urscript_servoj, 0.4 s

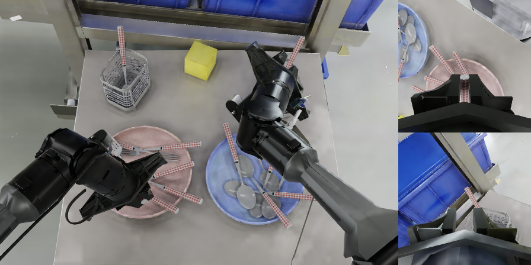R joints 36 101 -80 -70 55 -51, 461 -175 215, 83 -35 -43, -55 -65 -52, 23. L joints -35 83 -68 -13 67 -64, 225 89 131, 4 -32 -95, -54 79 -29, 11. Camera -2 8 860, 44 -3 -90, 1 -100 3
servoj([0.6229, 1.7574, -1.3993, -1.2155, 0.9548, -0.8882]) # right
rq_move(186) # right
servoj([-0.6085, 1.4550, -1.1847, -0.2251, 1.1706, -1.1174]) # left
rq_move(221) # left

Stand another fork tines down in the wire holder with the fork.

servoj([0.6233, 1.7963, -1.4456, -1.0192, 1.0081, -0.6496]) # right
rq_move(187) # right
servoj([-0.5151, 1.4467, -1.3380, -0.4109, 1.1537, -1.2452]) # left
rq_move(255) # left
